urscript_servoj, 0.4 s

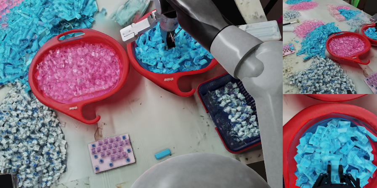R joints 95 7 -130 -37 43 18 70, 567 -132 106, 0 0 -100, 100 8 0, 17. L joints 78 34 -83 -127 -56 31 -50, 248 435 269, 74 -30 -60, -36 -93 2, 69. Camera 130 48 1072, 28 -6 -96, -22 -98 0
servoj([1.6665, 0.1289, -2.2773, -0.6419, 0.7449, 0.3095, 1.2257]) # right
rq_move(194) # right
servoj([1.3674, 0.5961, -1.4450, -2.2103, -0.9719, 0.5478, -0.8782]) # left
rq_move(0) # left

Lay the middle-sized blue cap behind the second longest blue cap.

servoj([1.8726, 0.2351, -2.2448, -1.0514, 0.7712, 0.4971, 1.1675]) # right
rq_move(206) # right
